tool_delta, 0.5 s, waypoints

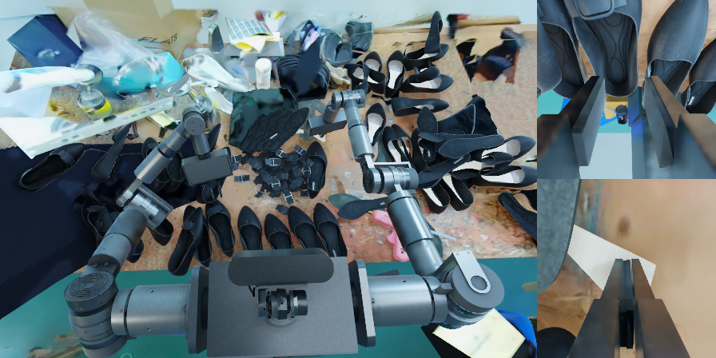R 208 1228 693, -2 99 11, 97 -1 25, 0. L -201 1085 377, 15 81 -56, 96 0 27, 22. Camera 1243, -2 93 37, 100 2 0

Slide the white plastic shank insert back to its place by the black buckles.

R486504500500499500500 L500500500500500500501
